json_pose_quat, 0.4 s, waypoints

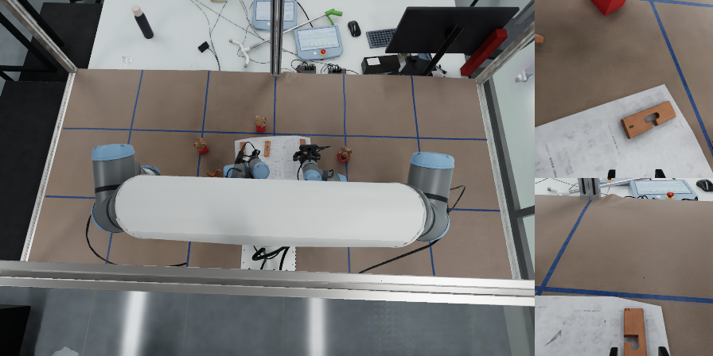R 473 -173 72, 72 3 -69, 6 -100 2, 38. L 410 108 77, 49 21 -85, 85 -33 41, 38. Camera -181 -4 1635, 30 1 -95, 3 -100 -1
{"right": {"position": [0.473, -0.173, 0.072], "rotation": [0.001, -0.918, -0.034, -0.394], "gripper": 0.038}, "left": {"position": [0.410, 0.108, 0.077], "rotation": [0.064, 0.769, 0.577, 0.268], "gripper": 0.038}}

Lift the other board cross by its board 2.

{"left": {"position": [0.376, 0.165, 0.095], "rotation": [0.051, 0.525, 0.807, 0.265]}}
